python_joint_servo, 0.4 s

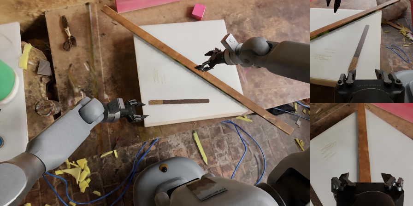R joints -116 -41 51 100 108 -23 -5, 552 -281 199, 43 27 -86, 52 -85 0, 85. L joints 133 47 -63 -101 -72 -5 34, 421 41 175, -3 -70 -71, -100 6 -2, 50. Camera 209 138 1099, 24 -15 -96, -36 -93 6
right.servo_j([-2.025, -0.716, 0.897, 1.742, 1.878, -0.406, -0.095])
right.gripper.move(0.085)
left.servo_j([2.323, 0.823, -1.093, -1.759, -1.250, -0.087, 0.587])
left.gripper.move(0.050)

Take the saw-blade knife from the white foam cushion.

right.servo_j([-2.138, -0.828, 0.912, 1.634, 1.905, -0.391, -0.136])
left.servo_j([2.439, 1.007, -1.173, -1.576, -1.264, -0.130, 0.672])
